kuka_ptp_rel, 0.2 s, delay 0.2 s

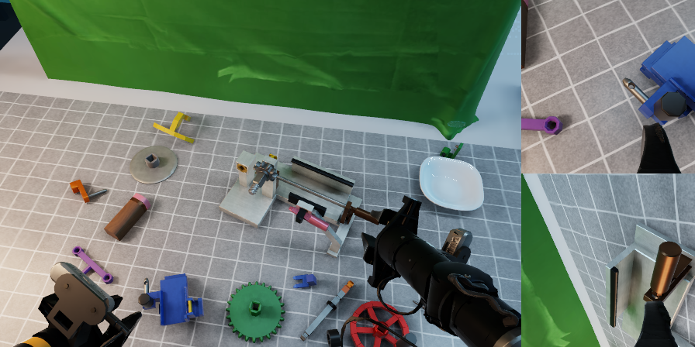R joints 18 93 -50 99 -1 22, 407 -150 96, 69 23 -68, -72 23 -65, 31. L joints -19 44 -19 -3 26 9, 207 218 98, 62 -24 -74, -44 -89 -7, 34. Camera 93 -7 661, 57 9 -82, 16 -99 0

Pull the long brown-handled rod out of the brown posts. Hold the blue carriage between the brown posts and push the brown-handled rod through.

R: PTP_REL {A1 0.06, A2 0.05, A3 -0.08, A4 -0.21, A5 -0.02, A6 0.22}
R: GRIP(31.6)
L: PTP_REL {A1 0.51, A2 0.10, A3 0.01, A4 -0.91, A5 0.01, A6 0.97}
L: GRIP(33.2)
